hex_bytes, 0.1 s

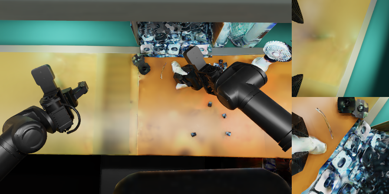R 138 972 287, -36 85 39, 77 2 64, 30. L -284 874 196, -20 85 48, 92 0 38, 95. Camera 988, 0 98 19, 100 0 0

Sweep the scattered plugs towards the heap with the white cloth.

7B687D7C887480974DFFF800800800800800800004
